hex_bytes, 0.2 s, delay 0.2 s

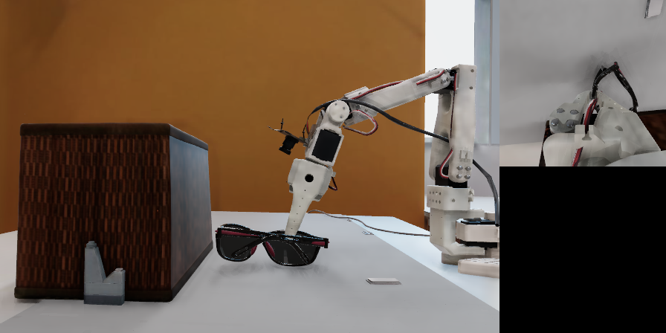R 52 73 539, -33 95 -1, -14 -5 -99, 3. Camera 112, 0 -1 100, 100 -2 0

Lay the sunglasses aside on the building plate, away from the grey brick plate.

8337FD79080A8387FCFFF
